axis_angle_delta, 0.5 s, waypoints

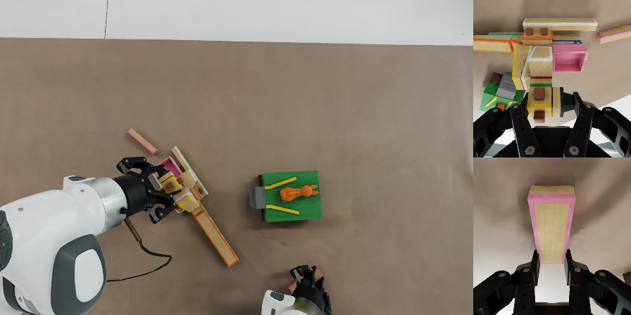R 262 -229 20, 29 -42 -86, 83 56 0, 31. L 501 138 188, 28 -41 -86, 82 57 0, 64. Camera 452 1 864, 15 -2 -99, 0 -100 2

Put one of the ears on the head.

right position: 7.5 8.7 15.9; rotation: 0.82 0.57 0.01 28.5; gripper: 0.0
left position: -0.1 0.1 0.0; rotation: 0.65 -0.73 -0.19 0.4; gripper: 2.4
